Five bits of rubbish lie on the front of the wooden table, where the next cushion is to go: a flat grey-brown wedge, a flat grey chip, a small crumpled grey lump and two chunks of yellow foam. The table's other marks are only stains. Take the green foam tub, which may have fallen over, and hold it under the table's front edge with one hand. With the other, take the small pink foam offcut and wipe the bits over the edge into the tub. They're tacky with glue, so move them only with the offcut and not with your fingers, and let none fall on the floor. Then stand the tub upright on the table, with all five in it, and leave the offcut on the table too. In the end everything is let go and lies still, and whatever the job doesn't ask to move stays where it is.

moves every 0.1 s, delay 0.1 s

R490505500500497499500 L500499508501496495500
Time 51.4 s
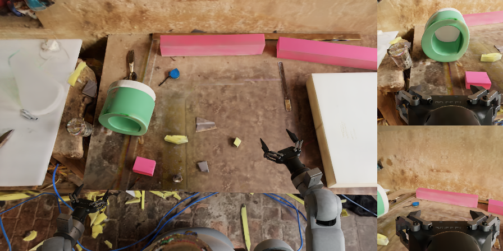C566 R573741349468524592594499533102e602751196 L407778307513556582598504481102e419735157

R480510501500494499500 L500499515501492489500
R471515500499491499500e522483505 L500499519501491486500e494514511
R469516501499490498500e527480508 L499500519502490486500e491510510
R468520500498490497500 L500502517501490486500
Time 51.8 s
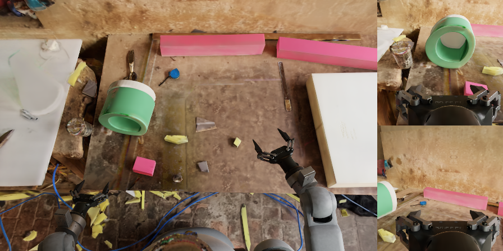C566 R565744349460524588591497542102e606748198 L407777314512552584599489492102e419741161

R468519500498490497500 L501501517501490486500
R467516500499490498500 L500499518502490486495e502516512
R467515501499490498500e520490520 L500499517502490485495e498510510
R467516500499490498500e521489522 L499502515501491486495
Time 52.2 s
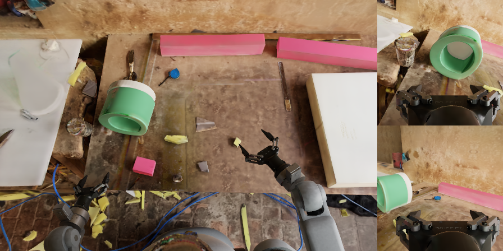C566 R552751349449527582584494554102e614744204 L407777321510548587594468507099e421748166

R468517500499490497500 L500501516502491486500
R468517500498491497500 L500500516502490486500e507514512
R468516500498491497500 L500500515501490485500e501510510
R468515499498491497500 L500501514501490486500
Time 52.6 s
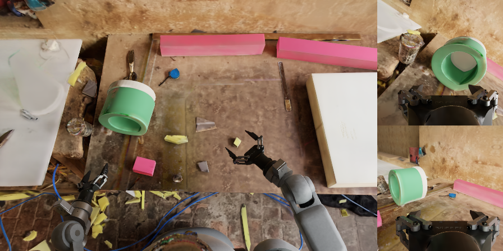C566 R539758349439531573575493565102e620742213 L407776327507544590584448518096e425755172

R469516499498492496500 L500501515502490486500
R468516498498492496500 L501500515502490485500e503510511
R468515498498492496500e507499531 L500500515501490485500e494505508
R468515498498492496500e505500532 L501502513501491486495
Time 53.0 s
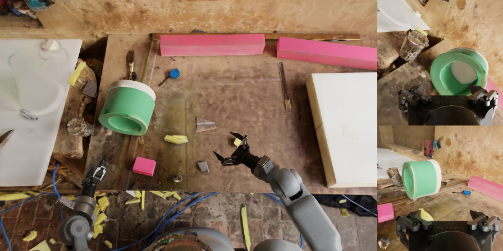C566 R526764348433536565567491574102e623743224 L407776333502540592567431528096e429760177

R468515498498492496500 L501500514501491486495
R468515498497493496500 L501501514501490486495e501508511
R468515497497493496500 L501499515502490486500e493504508
R467514497498493496500e494508531 L502502513501491486500
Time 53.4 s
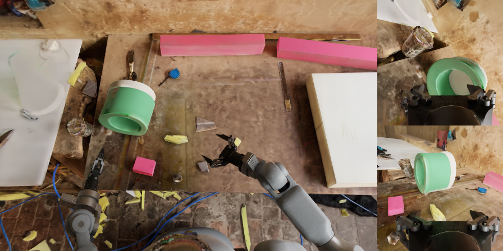C566 R513771347429543556558490581102e622745236 L406775339497538592546419535091e431764182

R467514497497493496500e493507533 L501501514501490486500
R467514496497493495495 L501500514502490485500e498507512
R467514496497494495495 L501500515502491485500e489504510
R466514495497494496500 L501503513501491486500
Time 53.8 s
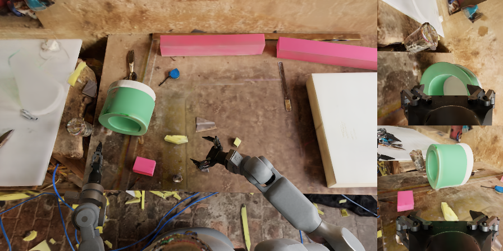C566 R501777346428551547549489586100e618749249 L406775345492537593522410538090e432768187

R466513495496494496500e487505534 L502501514501490486500
R467514495496495495500e495490545 L502500515501490485500e497507516
R469514496497495494500 L502499516502491485500e488505515
R470517493497494493500 L501501515501491486495
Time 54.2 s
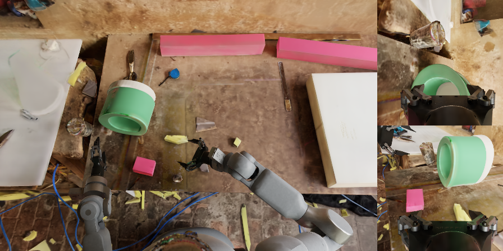C566 R487783343428558539542492590098e614749264 L406774351486537592497407537090e434771194

R471517495497495492500e495462564 L502502515501491486495
R471516494497495492500e488460564 L502500516502491486495e498507519
R471515495497495491500 L502501516501490485500e490505519
R470516494497495492500 L502500517501490486500
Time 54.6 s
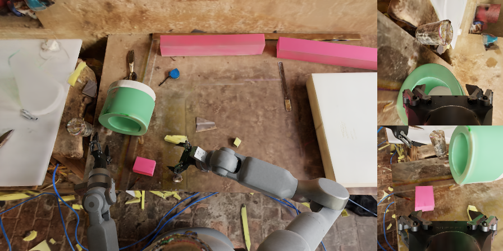C566 R474789340432567530536494593098e610736288 L406774357480539590472410533085e435775202

R469515494497495492500 L503500517502491486500
R470516494496496492500e462468548 L502501517502491485500e499506524
R472514496497496492500 L501501517501491486500e490504523
R484509499499497495500 L501500512500495493500
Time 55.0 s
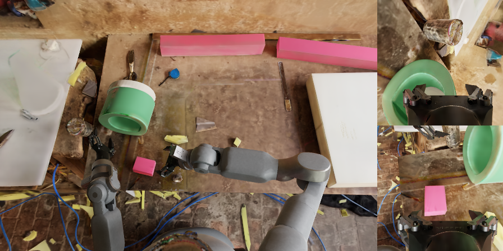C566 R462796337438576522529497595098e597726306 L405774363476541588449418525085e436777211

R486508499499498496500e477485519 L503501510501496493495
R485510497498499495500e474483520 L502502510501495492495e494501513
R483507498499498496500 L501500510501495493500e489501513
R488507498499498497500 L500500508500497495500
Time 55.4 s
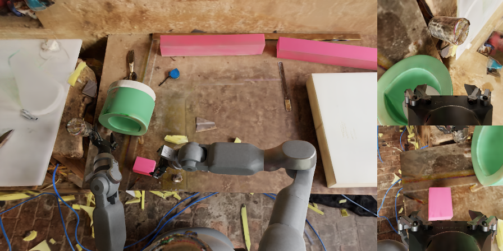C566 R455799335442580518527497596098e587720315 L406774367474543587438423519080e435778217

R494505499e486484511 L502501506500498497500
R494503499500499498500e486479512 L501501505500498497500
R495503502501499497500 L501501505500498496500e498501507
R494503500 L501501506500498496500e497500508
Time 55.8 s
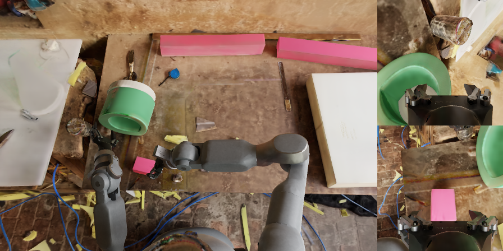C566 R452801335445582516525498597098e580715319 L406774370473544586434427516080e435779221

R495504499499499498500e486482509 L500500506500498497500
R495504499e483476511 L501500505501498497500
R495502502500499498500 L501501505501498497500
R496503500 L500502504500498497500
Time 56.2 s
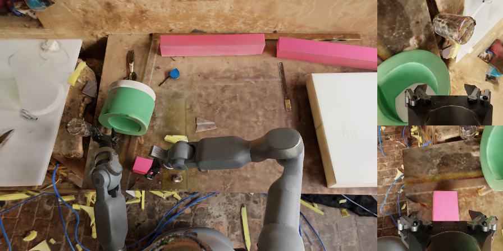C566 R449802334446583515524499597098e575709322 L406774372472544585430430514080e435779224

R497502500e491489504 L500500502
Re494488504
R502500502
hold
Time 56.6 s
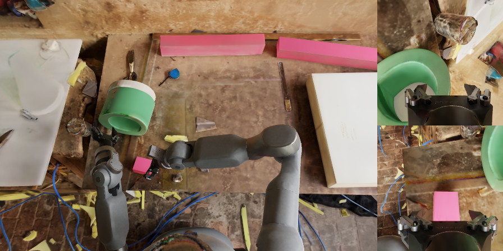C566 R448802334446583514524499597098e572707323 L406774372472545585429431513080e436779226

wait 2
R495508502 L500502510
R490516504 L501504519
R488522503e477499505 L501506525500499499500
R488522503e476498505 L501508527
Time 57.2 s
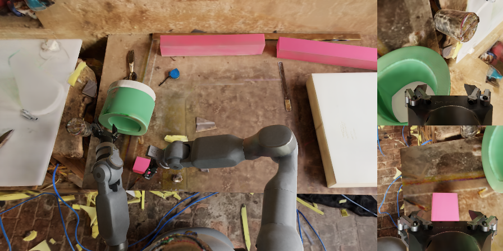C566 R446806335446583514524499597098e569708324 L406774377472545585428432512080e437779230

R490519505 L499509526
R490518505 L499509523
R491518501 L499509520
R491517501 L499508518e493498514
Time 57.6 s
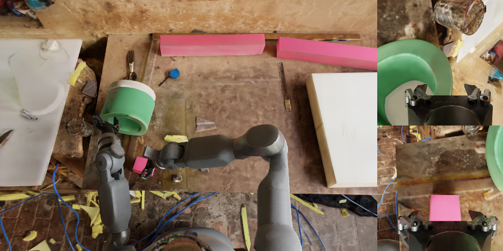C566 R441813337447583515524498597098e562709325 L405777387471545585428432512080e437779238

R494510500500499499460 L499506510499500500460e492498508
R498505499500499499460e495499501 L499502502499500501460
R500501499500500500460 L501501500500500500460
R500500500500500500460 L500500500500500500460
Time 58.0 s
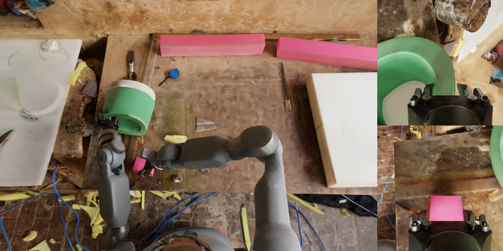C566 R439817337447584514523498597064e558710324 L405778391472545584427432512045e436778242

R500500500500500500460 L500500500500500500461
R500500500500500500460 L500501500500500500465
R500500500500500500460 L500500500500500500466
R500500500500500500460 L500500500500500500467
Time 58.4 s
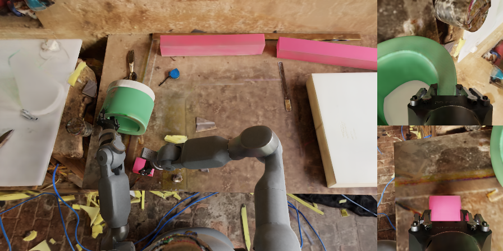C566 R439817337447584514523498597056e559710325 L405778391472545584427432512034e436778242

L500500500500500500467
R503489500 L500490500501503503490
R505478500 L501481500501506506490
R511470504500502501490 L502477500503509509490
R517468506500504501490 L504479500504511511490
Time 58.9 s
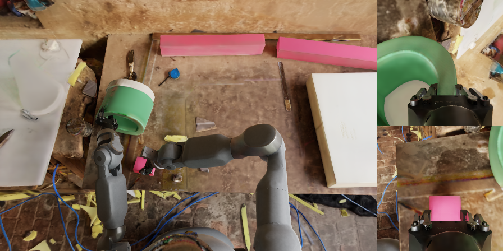C566 R441812337447584514524499597056e561707325 L405774391474543587432428516033e431778241

R514477505500504500490 L502489499502508508490
R517486507500506501490e513483500 L503488498502509509490
R525492510500509501490e518484498 L506485497504512512490
R534497515501511499490 L505485494504513513490
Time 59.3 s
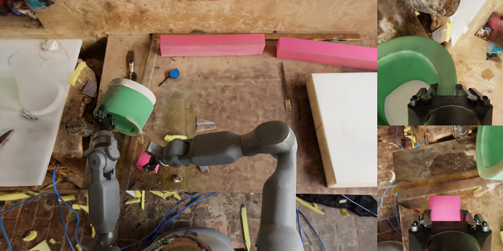C566 R448804340448583518532499595056e569701324 L407768391482536591446418521033e422777236

R532499512500512500490 L505485493504513513490e467491482
R532500511500513500490 L504484492504513513490e468489482
R532500511500513500490e521495494 L506486491504513513490
R530499510499512501490e519494494 L507486490504513513490
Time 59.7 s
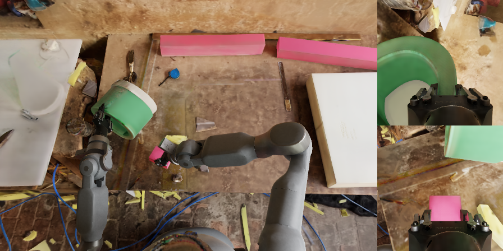C566 R462803346453584528549498587056e579699322 L410763388494529596468409526033e410773229

R532500513500512500490 L506486489504513513490
R533500514500514499490 L507486487504513513490
R532500512500514500490 L507488486504513514490
R530500511500513501490 L508488485504513513490
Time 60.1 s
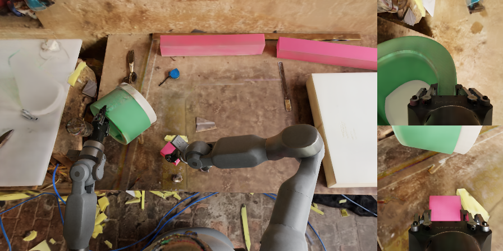C566 R475803352459584537565498576056e587698319 L413758383508524597491404525033e400767222

R531501511499513500490 L508489484504513513490
R531500512500514500490 L508489483505513513490
R531499513500514501490 L508490482504513513490
R531500511499514501490 L509492481504513513490
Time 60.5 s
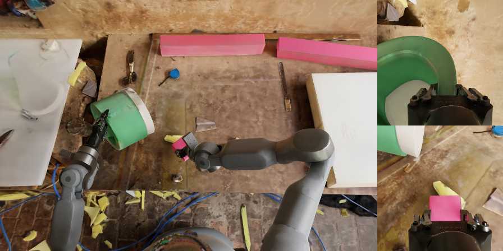C566 R488803358467584544578498562056e594699316 L417755376523522595514403519033e390760215

R531500513500514500490e518511488 L509491480505513514490
R530500512500514500490e517513488 L509495479504513514490
R531501511499515501490 L509494478504513513490
R531500513500515501490 L510495476504513513490
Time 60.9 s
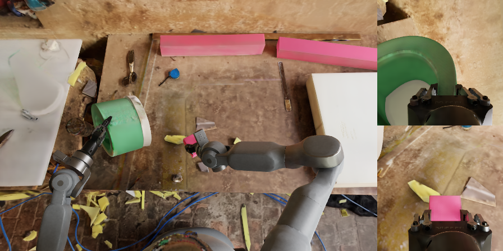C566 R501803363477584550590498544056e601702311 L421753368537522590536407508033e382751209

R531500513500514500490 L510496475504513513490
R531500512500514500490 L510497474504513513490e474459487
R532499514500515500490e512509489 L509498474504513513490e471453488
R533500514500515500490e512510489 L510501472503513514490
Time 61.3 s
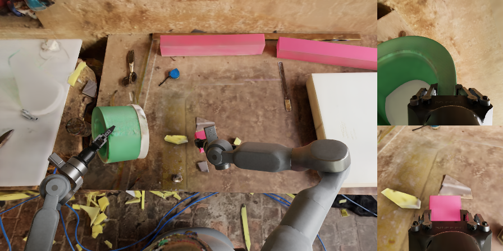C566 R514803369488584554597498525056e605703308 L425752357549525583553415494033e374739204

R532501514500514501490 L510502471503513513490
R533501514500514500490 L510501471504513513490e488467489
R534500514500515500490 L508502470504513513490e487463489
R533500514500514500490 L509504468503514513490
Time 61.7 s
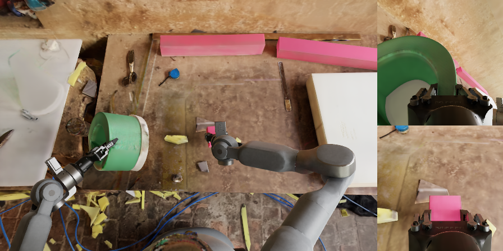C566 R527803374499584555600498505056e609706305 L429753345559532574566428479033e369726199

R533500514500514500490 L508505468503514513490
R533500514500514500490e507509492 L507504468504513513490e497477488
R533500514500514500490e506510492 L506506467504513512490e497473487
R534501513500514500490 L506509466504514513490
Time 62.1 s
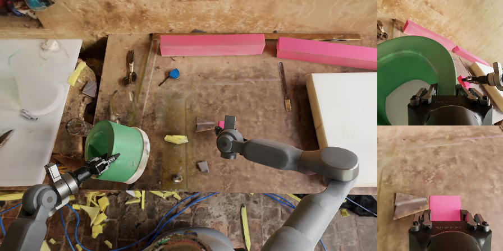C566 R540803380510584554599498485056e611707303 L431756332565541564573443462033e368717194

R534501514500514500490 L505509467504513512490
R534501514500513500490 L505508467503512512490e501478487
R534500514500513500490 L504509467503512512490e500473488
R534500513500513500490 L504511467503513512490
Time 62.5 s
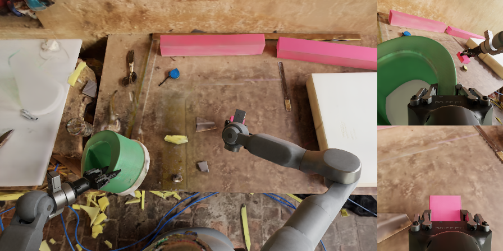C566 R553803386520584551594498467056e612708301 L432761318568551553573460446033e368710188

R534500514500513500490 L503512467503512511490
R530501512500511500490 L502511468504512511490
R526500510500509500490e502506497 L502511468503512511490e505479486
R515500505500505500490e501506497 L501512468503511510490e505477487
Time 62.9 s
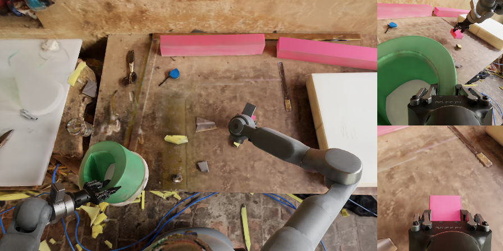C566 R565803391527584547588498452056e612708301 L433766304567560544568475431033e370704183

R506501501 L500514467503511511490
L499514467503511511490
L500512470503511510490
L501507482501507505490
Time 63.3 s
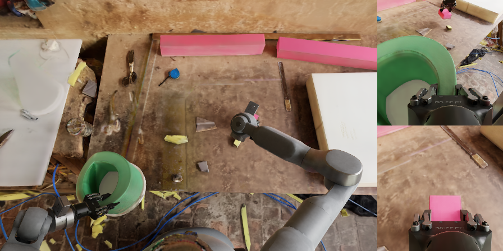C566 R568803392529584547586498450056e613710300 L431772291562569536559489420033e374698177

L501506485501505504490e509507490
L499508484502506506490e512510487
L502506485502506505490
L502504488502505504490
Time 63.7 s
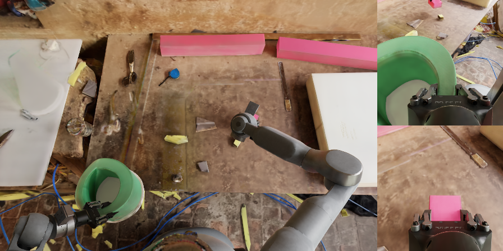C566 R568803392529584547586498450056e613710300 L431776284559574533553495415033e377698172

L502503492501503502490
Re499494503 L501502493500502502490e506508494
Re499494503 L500503493500502502490e507510493
R500499501 L502502494501502501490
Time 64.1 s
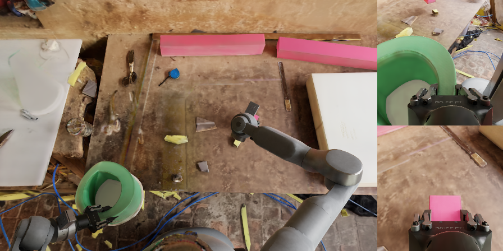C566 R568803392529584546586498449056e613709300 L430778280558576531549498413033e379699170

L501502494501503502490
L501502493501503502490
L501502494501502502490
L501502495500502502490e505506495
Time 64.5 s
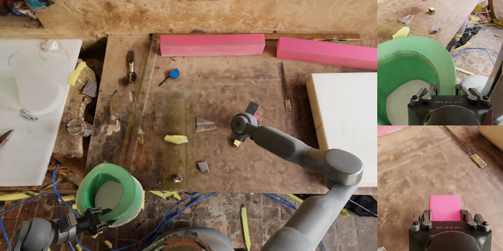C566 R568803392529584547586498449056e613709300 L430779278557577530547500412033e381700168

L501501497e504507497
hold
hold
hold
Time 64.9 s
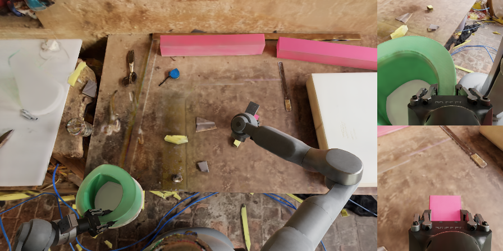C566 R568803392529584547586498449056e613708301 L430779277556578529545501411033e383701167

L502500488501504499490
L504500477501507499490
L503501469500508500490
L503500467501510500490
L504501465501511499490e519495484
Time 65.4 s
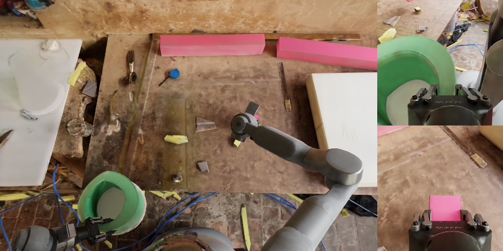C566 R568803392529584547586498449056e613708301 L432779267560577524535502407033e387699163

L504503466500510499490e518495486
L508510470500509499490
L510517472500510500490
L514523479500508500490
